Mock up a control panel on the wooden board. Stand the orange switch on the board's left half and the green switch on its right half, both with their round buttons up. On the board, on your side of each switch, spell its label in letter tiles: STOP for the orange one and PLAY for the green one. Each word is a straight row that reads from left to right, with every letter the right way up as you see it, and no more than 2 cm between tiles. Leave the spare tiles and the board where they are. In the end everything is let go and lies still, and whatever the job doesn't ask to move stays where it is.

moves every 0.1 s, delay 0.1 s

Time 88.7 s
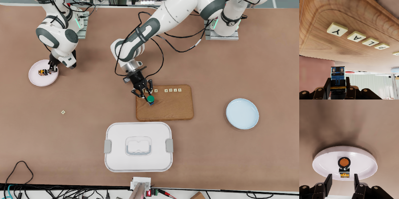C572 R342750384432573492514501401045e365598443 L497747330549544425583504556031e557653418

R486503498 L492515500501503495490
R487504498499500502500 L493515500501503495490
R489505497 L493515500501503495490
R491507497 L494514500501503496490
R492508496 L495511500501502497490
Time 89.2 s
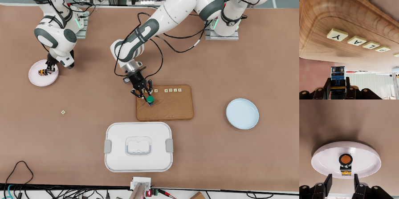C572 R338751384431572490514500401045e365599443 L496749330549543424584502555031e556655418

R491509496 L497505499
R492507495 L499500498
R494505494 L500497497
R496503494 L501496498
R497501492 L502498500
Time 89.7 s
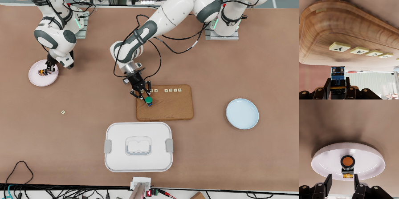C572 R337753385431571491514500401045e365599440 L494752329549542423585499553031e554658419

R497501492 L502500501
R497501492 L503500502
R497501492 L503500502
R498501494 L503500502
R499501496 L503500502
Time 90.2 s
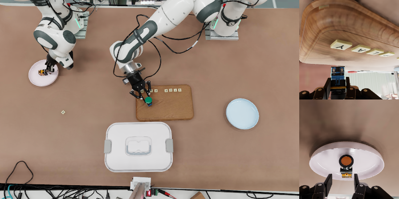C572 R336753384431571490514500401045e364599440 L494751329549542423585500553031e554658419

R500501498 L502500502
L502500502
L501500502
L501499502
L500499502
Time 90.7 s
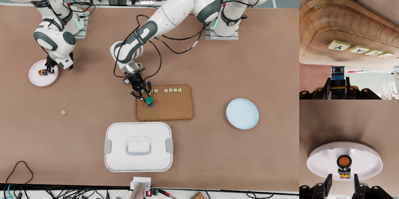C572 R336753383430571491514500401045e365600438 L495752329549542423585499553031e555658419

hold
hold
hold
hold
hold
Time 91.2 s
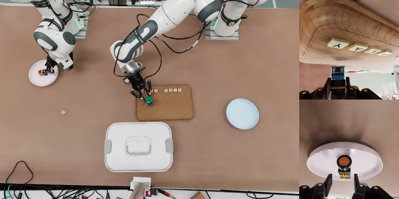C572 R336753383430571491514500401045e365600438 L495751330549542424585499553031e555657419

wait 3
R496504500500499501500 L500504500
R492509499500498501500 L500506500
R487514499 L500508500
R485518501 L500510500
R487518502 L500509499
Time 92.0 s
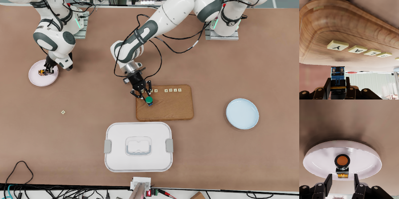C572 R334754382430571488517499401045e364600437 L495752330548543424585499553031e555657419

R488517500 L499510499
R490515497 L499510498
R491513496 L499510498
R493511497 L499508498
R493510497 L498508497
